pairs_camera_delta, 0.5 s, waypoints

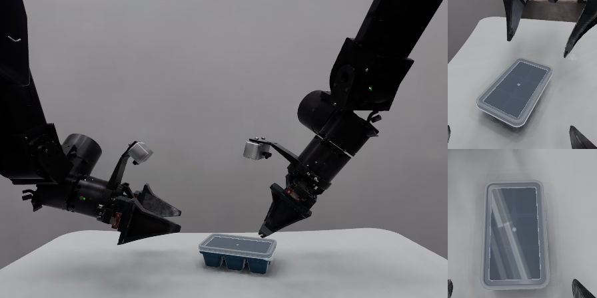R 75 110 435, -57 79 23, 35 -2 94, 88. L -80 109 445, 95 28 13, 13 1 -99, 88. Camera 198, -1 -100 -3

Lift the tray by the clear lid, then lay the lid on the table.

R: position x=-2 y=-2 z=-3 rotation rx=-0.4 ry=-0.8 rz=+0.8 | L: position x=+1 y=-1 z=-3 rotation rx=-0.3 ry=+0.7 rz=-0.5
